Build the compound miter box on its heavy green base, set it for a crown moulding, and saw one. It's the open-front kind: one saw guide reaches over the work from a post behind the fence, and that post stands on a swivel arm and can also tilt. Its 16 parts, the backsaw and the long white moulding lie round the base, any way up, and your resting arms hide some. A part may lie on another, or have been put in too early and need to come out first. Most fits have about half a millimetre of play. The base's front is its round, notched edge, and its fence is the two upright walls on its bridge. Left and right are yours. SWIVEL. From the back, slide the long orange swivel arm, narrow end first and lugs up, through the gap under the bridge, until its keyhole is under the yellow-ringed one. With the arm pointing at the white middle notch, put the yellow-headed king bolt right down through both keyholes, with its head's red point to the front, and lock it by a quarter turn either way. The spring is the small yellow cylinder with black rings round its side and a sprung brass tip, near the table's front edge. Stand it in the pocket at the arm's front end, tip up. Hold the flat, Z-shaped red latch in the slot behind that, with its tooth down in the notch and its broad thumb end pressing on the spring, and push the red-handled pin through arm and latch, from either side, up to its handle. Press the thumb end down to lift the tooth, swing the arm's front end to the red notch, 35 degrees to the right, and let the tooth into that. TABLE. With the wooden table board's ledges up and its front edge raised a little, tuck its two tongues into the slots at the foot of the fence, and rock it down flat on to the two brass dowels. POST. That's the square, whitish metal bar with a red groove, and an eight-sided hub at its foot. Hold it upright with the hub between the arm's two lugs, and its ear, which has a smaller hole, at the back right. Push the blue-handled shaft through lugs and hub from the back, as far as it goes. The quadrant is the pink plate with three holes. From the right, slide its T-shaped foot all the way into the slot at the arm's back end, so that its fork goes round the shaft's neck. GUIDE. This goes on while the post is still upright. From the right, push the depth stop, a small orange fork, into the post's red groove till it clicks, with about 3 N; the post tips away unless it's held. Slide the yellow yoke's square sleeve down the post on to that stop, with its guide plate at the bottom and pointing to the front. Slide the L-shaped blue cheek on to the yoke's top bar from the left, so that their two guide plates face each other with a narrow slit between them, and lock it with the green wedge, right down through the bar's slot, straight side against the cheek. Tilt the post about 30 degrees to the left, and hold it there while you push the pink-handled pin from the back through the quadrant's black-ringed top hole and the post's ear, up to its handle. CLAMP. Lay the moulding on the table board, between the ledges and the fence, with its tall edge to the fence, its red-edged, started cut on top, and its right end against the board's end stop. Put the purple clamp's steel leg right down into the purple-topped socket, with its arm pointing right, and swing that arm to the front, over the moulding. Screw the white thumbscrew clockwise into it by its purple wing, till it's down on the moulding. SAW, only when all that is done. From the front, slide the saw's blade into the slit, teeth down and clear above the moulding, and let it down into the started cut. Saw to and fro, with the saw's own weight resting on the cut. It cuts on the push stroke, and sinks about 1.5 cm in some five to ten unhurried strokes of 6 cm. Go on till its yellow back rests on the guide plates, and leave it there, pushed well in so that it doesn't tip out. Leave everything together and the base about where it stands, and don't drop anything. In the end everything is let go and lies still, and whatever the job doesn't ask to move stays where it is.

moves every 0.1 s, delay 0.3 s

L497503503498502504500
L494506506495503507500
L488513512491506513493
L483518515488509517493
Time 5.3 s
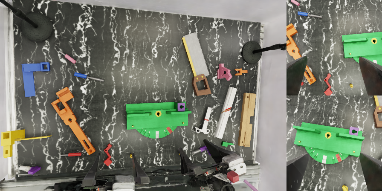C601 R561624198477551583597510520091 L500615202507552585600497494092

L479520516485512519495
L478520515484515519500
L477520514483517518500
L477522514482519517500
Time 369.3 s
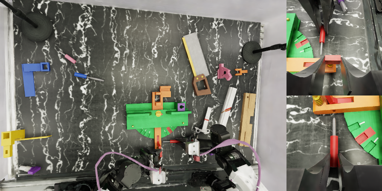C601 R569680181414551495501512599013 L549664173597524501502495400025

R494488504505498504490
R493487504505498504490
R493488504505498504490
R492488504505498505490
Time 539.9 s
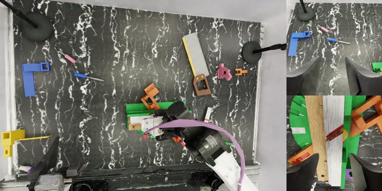C601 R549662212465593497498502600056 L467616216502524597600496499043

R504488506501503501500 L513500508498503497500
R510477511502506501500 L526500516495505494500
R515471517504511502500 L537499522493507492500
R518466521505515502500 L543497524493507490500
R521466520505517502500 L541498521493505490500
R517467514505514502500 L529496513495502492500
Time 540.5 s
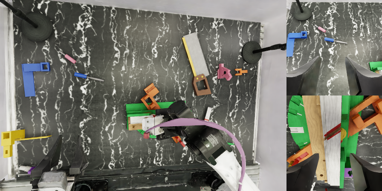C601 R550660215463593500501501600056 L473616219508527596600493493043

R517465515506515502500 L530494512495501492500
R519463515507516503500 L533496512494501493500
R521459518509518503500 L540500514493502492500
R518461516509515503500 L532501511494502494500
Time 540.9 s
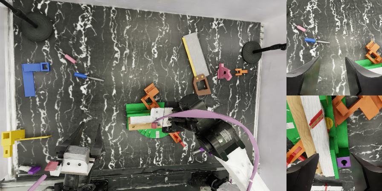C601 R555657219463593504513501599056 L485618225517534592598486487043

R518461517509516503500 L531503509493501494500
R517461518510516504500 L533502508493500495500
R520461519510518504500 L541501509493502494500
R518463517510516504500 L534503507494501495500
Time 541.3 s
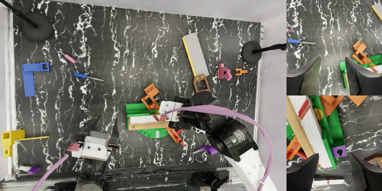C601 R561652222463592512526498597056 L497620228523540589597480484043

R518462518511516505500 L531506505494500496500
R517461519511517505500 L533506504494500496500
R519461520512518505500 L541504504494501496500
R517464518511516504500 L534504504495500497500
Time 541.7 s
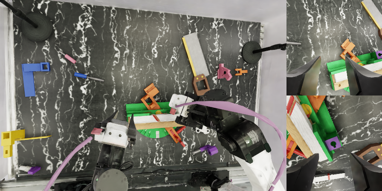C601 R566648226463591519538496592056 L509622230529544585595475481043

R518463518511516504500 L533506502494500497500
R519462518512517505500 L533507500494499498500
R521460519512518505500 L540507500494500497500
R519461518512516505500 L533507499495500498500
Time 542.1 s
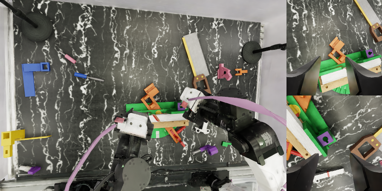C601 R571645229464589527550494587056 L521624231533548581593471479043

R519461516512516505500 L531510497495500498500
R519461516512517505500 L531510497495499499500
R522459518513518506500 L539510496495500498500
R519461516513516505500 L534508497496500499500
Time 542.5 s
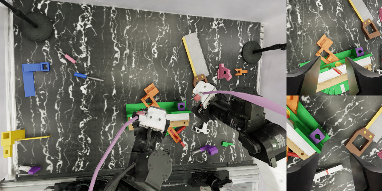C601 R576641232466588534561492579056 L533628230536552577592468478043

R520461515513516505500 L532511494495499499500
R520461514513517505500 L531511494495499499500
R523461515513518505500 L537511492495499499500
R521465513511516505500 L531510493496499500500
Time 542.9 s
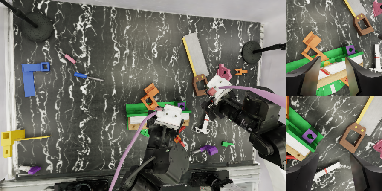C601 R582637236468585543570490570056 L544632229539555574591466477043

R522465512511517505500 L530513491496499500500
R522464512512517505500 L530514490496499501500
R525461512513518506500 L535515489496499500500
R521462511513516505500 L530512490496499500500
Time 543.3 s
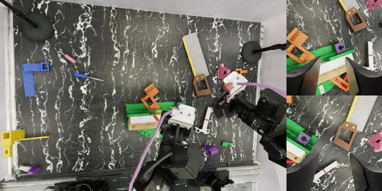C601 R587633238472582550579490561056 L555636226542558570590464476043

R523463510513516505500 L528515488496499501500
R523465509512517505500 L528515487496499501500
R525465509512518505500 L533516486496499501500
R523468508511516504500 L528514486497499501500
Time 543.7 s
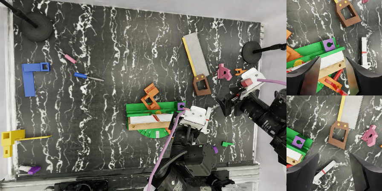C601 R592628240475577558586491550056 L566642222543561567590463475043

R524467507512516505500 L526518485497499502500
R524466507512517505500 L525518485497498502500
R527464507513518506500 L530519484497499501500
R524466506512516505500 L525516486497499501500
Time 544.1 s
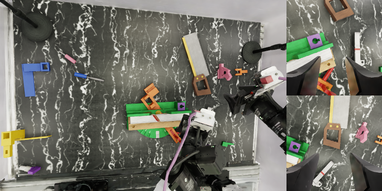C601 R598625242480574564592492539056 L575647217545563563589462475043

R524465506513516505500 L524519483497499502500
R524466505513516505500 L524519483498498502500
R526465505513518505500 L529520481498498502500
R523467504512516504500 L523518483498499502500
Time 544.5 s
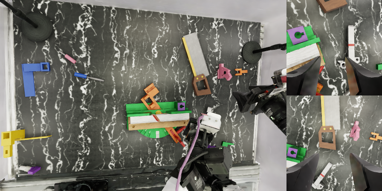C601 R604620243485570570596494527056 L584653211546565560589462474043

R521467503512514504500 L521520484498499502500
R519468502512513504500 L515518488498498502500
R518469502512512504500 L516515490499498502500
R517470501511511503500 L515515490
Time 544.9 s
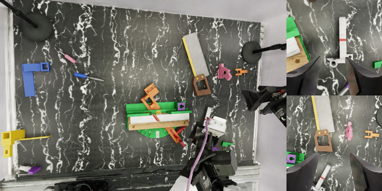C601 R609617244491566575599497515056 L593659205547567558588462473043

R514472502510510502500 L512513490
R512474501510509502500 L508511493500498502500
R511474501510508501500 L506509497500498502500
R511473501510508501500 L505507499500497502500
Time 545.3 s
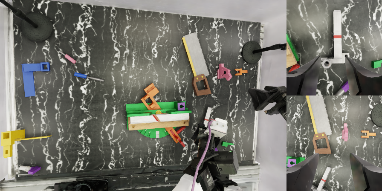C601 R613615244494563577600499509056 L598664202547568556588462473043

R512473501510508501500 L505507499500498502500
R511474500509508501500 L504508498500498502500
R511474500509508501500 L504509497500498503500
R511474500509507501500 L504508497
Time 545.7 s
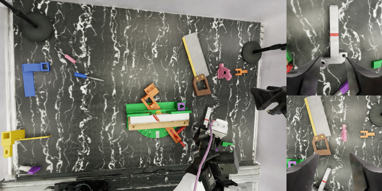C601 R614614245495562578600500506056 L600666201547568556588461474043

R509474500509507500500 L503506498
R508474500509506500500 L499504498
R507474500509505500500 L497503499501498502500
R506474500509505500500 L497502500501498502500
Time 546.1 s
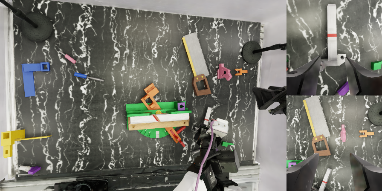C601 R615614245497562579600501503056 L602669200547569556588461474043

R506474500509505500500 L497502500501498502500
R506476500509504500500 L497502500501498502500
R505483500506503500500 L497502499
R503492501503502500500 L498502499
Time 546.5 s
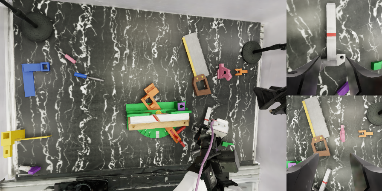C601 R616612245498560580600501501056 L602669200546569556589461474043

R501502502 L498502499
R500506502 L499502499
R499506502
R499506502
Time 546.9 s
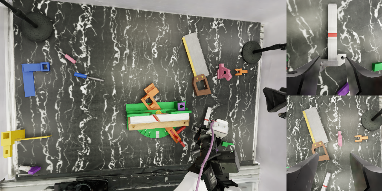C601 R617606244501554584600501498056 L602669200545569557589463475043

R499506502
R499506502
R499505502
R499504501 L501498500
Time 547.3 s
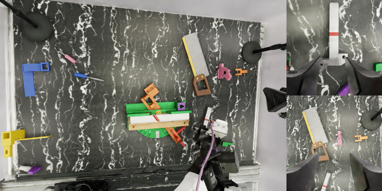C601 R617606244501554584600501498056 L601669200544569557590463475043

L501498500
L501498500
hold
hold
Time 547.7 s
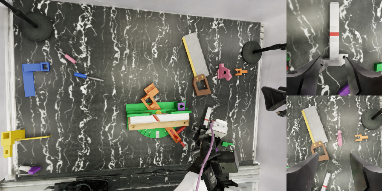C601 R617608245501555583600501498056 L601670200544569557590463475043

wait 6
L502502502
L504504503501501500500
L505506505
L505510507
L506511508
L506510509
L506508510
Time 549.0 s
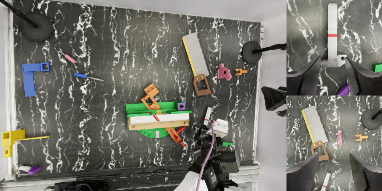C601 R617608245501555583600501498056 L602670200544569557590463475043

L506507510
L506507510
L506508510
L504508509
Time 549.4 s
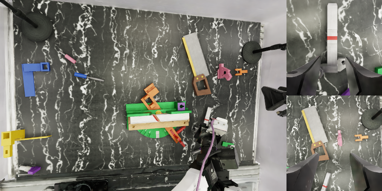C601 R617608245501555583600501498056 L604673201544569557590464475043

L503508510
L502509511
L502508511
L501507509
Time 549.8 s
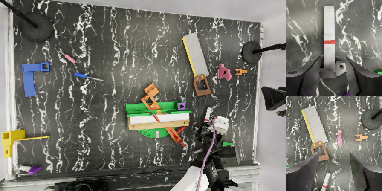C601 R617608245501555583600501498056 L606674202544569557590463475043

L501504508
L501502506
L501502506
L500502505
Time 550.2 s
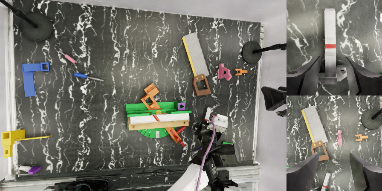C601 R617608245501555583600501498056 L606676203544569558590464475043

L500502505
L500502505
L500502504
L500501503
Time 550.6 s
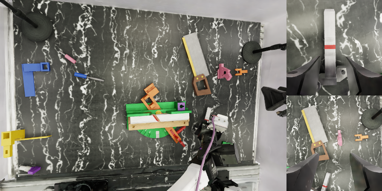C601 R617608245501555583600501498056 L607676204544569557590464474043

hold
hold
L500500499500500500460
L500500499500499501460
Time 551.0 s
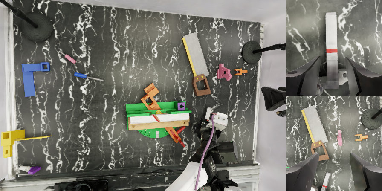C601 R617608245501555583600501498056 L607677205545569557589463474043

L500500499500499501469
L500500499500499501483
L499500499500499501482
L498500499500499501482
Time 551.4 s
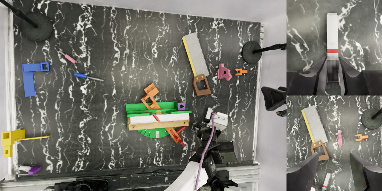C601 R617608245501555583600501498056 L607677205545569557589463474018

L498500499
L498500500
L498500500
L498500501
L498500501
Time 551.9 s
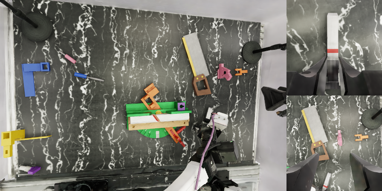C601 R617608245501555583600501498056 L607677205545569557589463474018

hold
L498488501
L496477501501500501490
L492464498501501502490
L490451496502503502490
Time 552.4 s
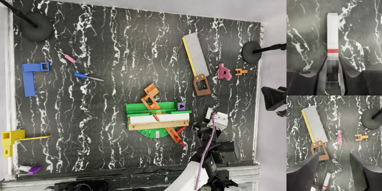C601 R617608245501555583600501498056 L607677205544569557590464474018

L491445495502503500490
R492506497497498503500 L487435494504504499490
R484513494494496506500 L485425494505505498490
R485513494494497506485 L490429496506505496490
